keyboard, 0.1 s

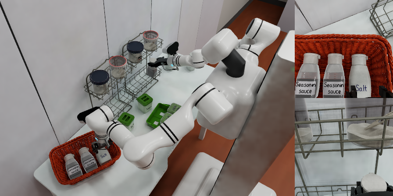R 37 947 1180, -68 48 55, 63 0 78, 41. L -195 982 612, -13 97 22, 86 0 51, 51. Camera 1102, 0 73 68, 100 -1 0

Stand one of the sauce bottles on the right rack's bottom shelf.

R> f2 x41
